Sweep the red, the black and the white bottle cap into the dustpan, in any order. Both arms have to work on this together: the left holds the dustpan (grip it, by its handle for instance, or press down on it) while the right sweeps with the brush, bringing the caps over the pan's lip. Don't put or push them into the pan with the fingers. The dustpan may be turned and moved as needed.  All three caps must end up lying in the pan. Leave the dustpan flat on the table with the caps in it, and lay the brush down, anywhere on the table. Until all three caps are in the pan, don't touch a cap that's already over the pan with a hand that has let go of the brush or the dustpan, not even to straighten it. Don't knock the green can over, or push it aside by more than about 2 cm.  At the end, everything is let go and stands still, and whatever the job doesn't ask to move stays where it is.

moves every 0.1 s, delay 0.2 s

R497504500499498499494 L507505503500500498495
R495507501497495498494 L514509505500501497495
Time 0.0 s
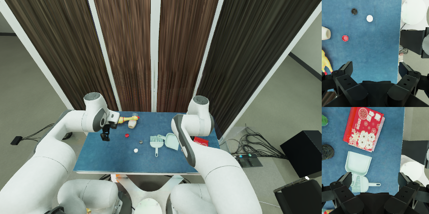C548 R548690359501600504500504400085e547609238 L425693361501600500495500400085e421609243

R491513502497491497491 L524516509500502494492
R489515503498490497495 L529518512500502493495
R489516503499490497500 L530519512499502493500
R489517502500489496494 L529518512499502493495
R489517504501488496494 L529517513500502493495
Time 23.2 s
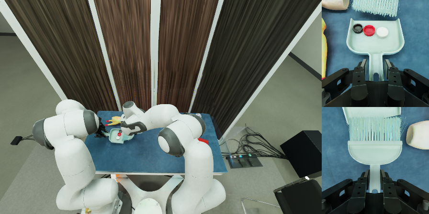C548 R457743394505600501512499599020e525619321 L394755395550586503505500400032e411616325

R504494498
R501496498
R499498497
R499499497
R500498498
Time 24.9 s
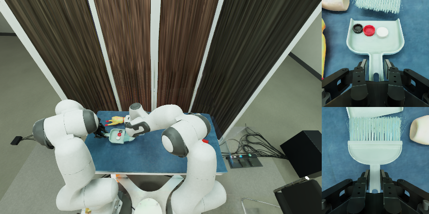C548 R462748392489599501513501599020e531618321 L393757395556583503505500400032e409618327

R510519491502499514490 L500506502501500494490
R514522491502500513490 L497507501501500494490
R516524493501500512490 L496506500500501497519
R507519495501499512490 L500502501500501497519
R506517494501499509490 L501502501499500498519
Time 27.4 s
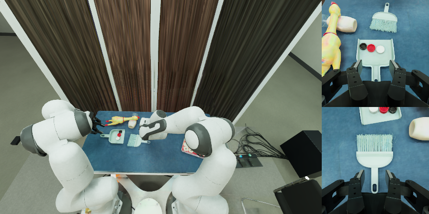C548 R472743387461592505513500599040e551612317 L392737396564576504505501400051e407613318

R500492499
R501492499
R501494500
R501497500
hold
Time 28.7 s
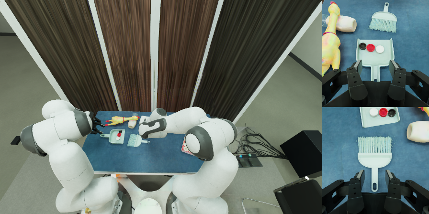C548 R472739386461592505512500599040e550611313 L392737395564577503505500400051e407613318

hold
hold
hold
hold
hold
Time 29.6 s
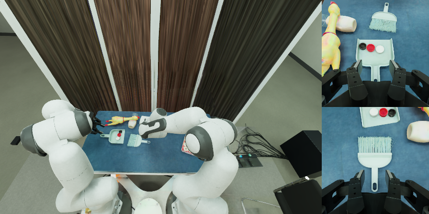C548 R472739386461592505512500599040e550611313 L392737395564577503505500400051e407613318

done
